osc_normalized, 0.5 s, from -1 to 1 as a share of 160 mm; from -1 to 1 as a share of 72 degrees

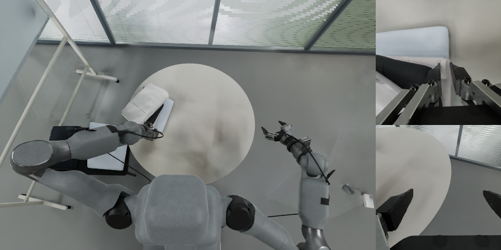R 415 -463 164, 76 30 -58, 37 -93 0, 100. L 411 183 51, 38 -11 -92, -88 27 -40, 14. Camera 64 -20 1186, 31 -1 -95, 2 -100 1

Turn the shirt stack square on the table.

[0.000, 0.000, 0.000, 0.000, 0.000, 0.000, -1.00, 0.001, 0.000, -0.002, 0.000, 0.000, 0.000, 1.00]
